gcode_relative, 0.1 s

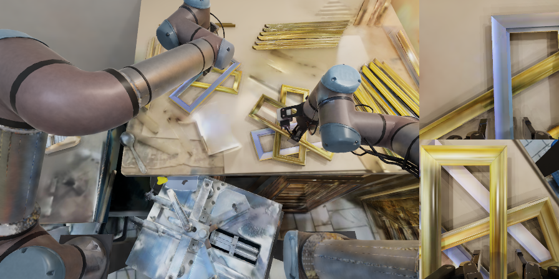R 399 -307 42, 0 0 -100, -82 57 0, 48. L 702 27 32, 0 0 -100, -66 -75 0, 47. Camera 82 5 750, 39 -1 -92, -1 -100 1

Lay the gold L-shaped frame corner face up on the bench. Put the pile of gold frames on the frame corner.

T1 G91 G1 X0.0 Y0.0 Z0.0 A0.0 B0.0 C0.0 S7.1
T2 G91 G1 X0.0 Y0.0 Z0.0 A0.0 B-0.2 C-0.1 S6.7
